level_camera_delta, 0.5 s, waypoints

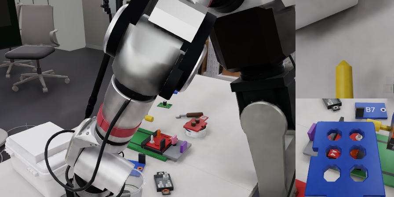R 108 394 1113, -22 58 -79, -96 0 27, 30. L -150 520 588, -24 80 55, 92 0 40, 17. Camera 590, 0 39 92, 100 0 0

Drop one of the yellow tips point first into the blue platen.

R500500500500500500488 L549426522500500500490
